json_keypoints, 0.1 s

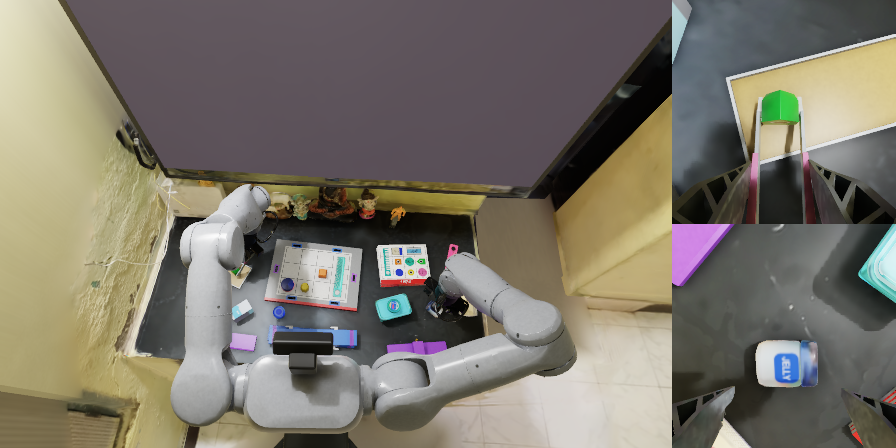R 291 -392 68, 0 0 -100, 67 75 0, 63. L 443 239 66, -27 22 -94, 64 77 0, 34. Camera -88 -43 1285, 48 -2 -88, 1 -100 2
{"right": {"points": [291.5, -392.4, 187.7, 263.4, -423.1, 67.7, 318.7, -361.2, 67.7]}, "left": {"points": [475.0, 212.3, 179.0, 460.5, 259.4, 66.3, 425.8, 217.7, 66.4]}}

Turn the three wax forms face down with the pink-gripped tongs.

{"right": {"points": [291.5, -392.4, 187.7, 262.9, -423.7, 67.7, 319.1, -360.5, 67.7]}, "left": {"points": [475.8, 211.5, 174.6, 456.2, 253.9, 62.3, 430.4, 223.3, 62.4]}}
